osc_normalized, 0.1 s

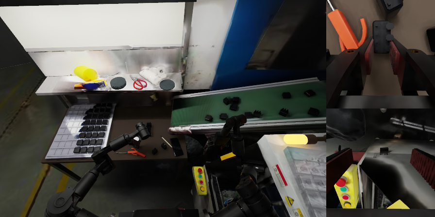R 438 -433 106, 0 0 -100, 2 -100 0, 86. L 528 189 31, 8 19 -98, 91 -42 0, 21. Camera -59 -26 1216, 64 -1 -77, -3 -100 -1

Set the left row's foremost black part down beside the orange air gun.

[0.000, 0.000, 0.000, 0.000, 0.000, 0.000, -1.00, -0.005, 0.005, 0.041, 0.000, 0.000, 0.000, 0.63]
